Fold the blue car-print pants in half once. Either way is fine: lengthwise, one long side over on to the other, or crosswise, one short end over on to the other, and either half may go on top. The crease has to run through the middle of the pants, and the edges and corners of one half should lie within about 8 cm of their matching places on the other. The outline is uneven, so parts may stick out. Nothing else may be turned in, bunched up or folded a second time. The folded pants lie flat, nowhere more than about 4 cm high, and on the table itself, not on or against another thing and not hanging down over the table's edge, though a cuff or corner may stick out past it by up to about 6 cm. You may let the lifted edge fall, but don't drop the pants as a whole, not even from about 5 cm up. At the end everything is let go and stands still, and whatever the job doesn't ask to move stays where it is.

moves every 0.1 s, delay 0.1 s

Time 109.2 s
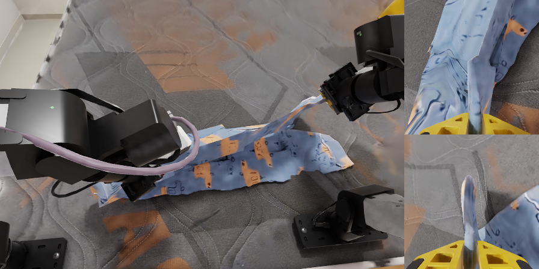C556 R578601347506578562560547435009 L478610302519589541560523423009

R508537478504496505500 L494533490514495511500
R505533483502496504500 L492529493512495510500
R504532486499496502500 L490526496511495509500
R503533487497496500500 L489525497510495509500
R503532488496496500500 L488524498508496508500
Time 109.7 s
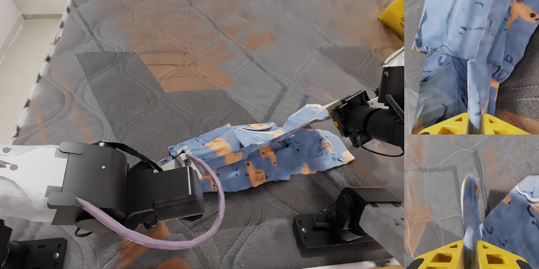C556 R582607341499568573556561444009 L482618297511583554557539428009

R503532489494497499500 L488521499507496507500
R502529490495497499500 L488519500506497507500
R501522493497497499500 L489517499507497506500
R501523493497496499500 L489517500507497506500
R502523493497496498500 L489516500506497506500
